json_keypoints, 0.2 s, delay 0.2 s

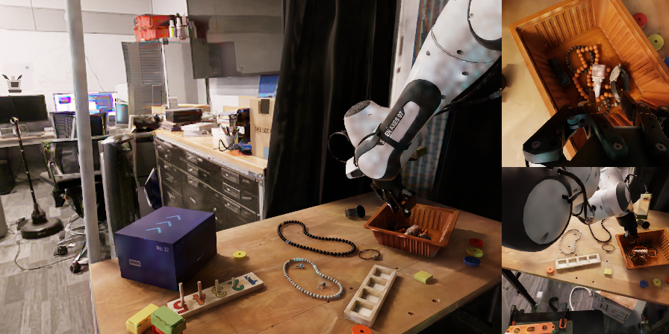R 469 -419 105, -18 -49 -85, -94 34 1, 34. Camera 128 478 466, 70 -67 -25, -69 -72 -3
{"arm": {"points": [491.2, -359.9, 207.0, 494.5, -427.9, 104.7, 444.1, -409.7, 104.9]}}

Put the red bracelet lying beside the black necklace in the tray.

{"arm": {"points": [482.2, -321.1, 221.5, 501.2, -347.0, 102.8, 449.2, -333.3, 103.7]}}
